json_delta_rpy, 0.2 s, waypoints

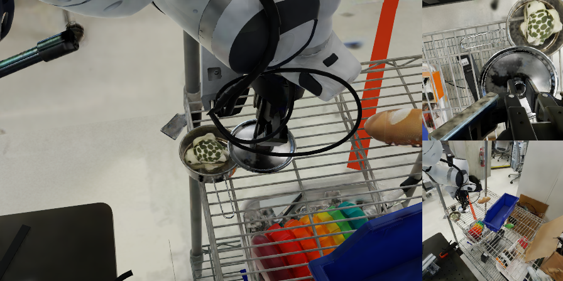R 544 356 108, -10 0 -99, 8 100 -1, 17. Camera 414 -186 829, 6 60 -80, 99 -10 0

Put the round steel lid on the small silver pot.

{"arm": {"position": {"x": -20.5, "y": 14.1, "z": -3.7}, "rotation": {"roll": 0.0, "pitch": 0.2, "yaw": 0.1}, "grip": 0.00}}
